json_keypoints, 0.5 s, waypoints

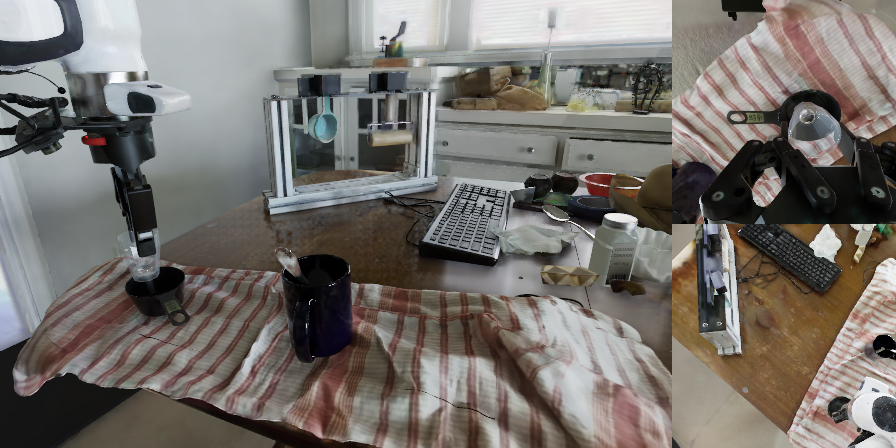R 348 44 116, -2 0 -100, -1 100 0, 51. Camera 290 -533 337, 51 78 -37, 83 -56 -3
{"arm": {"points": [350.9, 44.0, 236.1, 348.7, 8.6, 116.1, 348.0, 79.9, 116.3]}}

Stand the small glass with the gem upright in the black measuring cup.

{"arm": {"points": [355.5, 53.6, 235.6, 356.0, 38.1, 115.5, 355.5, 69.5, 115.6]}}
